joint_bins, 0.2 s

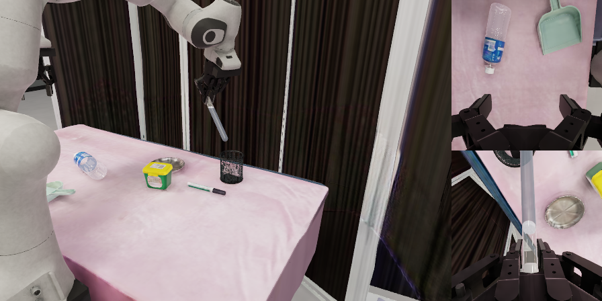R joints 6 18 -8 -100 29 123 51, 677 -192 280, 16 36 -92, -93 38 -1, 18. L joints 1 -40 1 -154 1 111 45, 321 263 295, -4 0 -100, -100 -4 4, 85. Camera -195 -852 521, 77 52 -37, 56 -83 0

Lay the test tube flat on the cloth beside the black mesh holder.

134 116 126 108 112 134 138 1 128 128 128 128 128 128 128 255
